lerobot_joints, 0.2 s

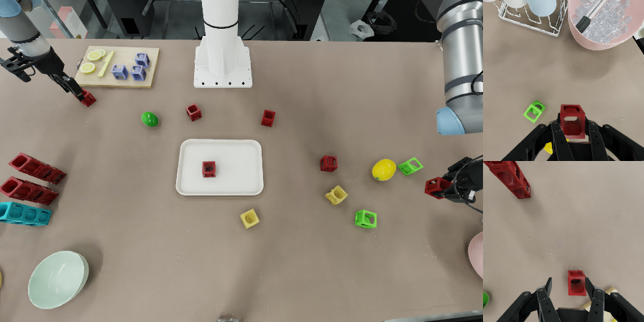R joints 22 -125 119 -41 100 109, 226 -563 76, 7 -3 -100, -58 -82 -2, 72. L joints -74 -112 -68 -107 -133 -81, 658 663 125, 0 0 -100, 85 -53 0, 45. Camera 804 10 700, -41 7 -91, 5 100 5
{"right_j1.pos": 22.0, "right_j2.pos": -125.4, "right_j3.pos": 119.2, "right_j4.pos": -41.3, "right_j5.pos": 100.0, "right_j6.pos": 109.3, "right_grip.pos": 82, "left_j1.pos": -74.1, "left_j2.pos": -112.2, "left_j3.pos": -68.2, "left_j4.pos": -106.6, "left_j5.pos": -133.1, "left_j6.pos": -81.5, "left_grip.pos": 52}

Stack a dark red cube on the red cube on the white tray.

{"right_j1.pos": 18.8, "right_j2.pos": -129.2, "right_j3.pos": 120.4, "right_j4.pos": -38.0, "right_j5.pos": 102.4, "right_j6.pos": 112.7, "right_grip.pos": 82, "left_j1.pos": -74.1, "left_j2.pos": -112.2, "left_j3.pos": -68.2, "left_j4.pos": -106.6, "left_j5.pos": -133.1, "left_j6.pos": -81.5, "left_grip.pos": 6}
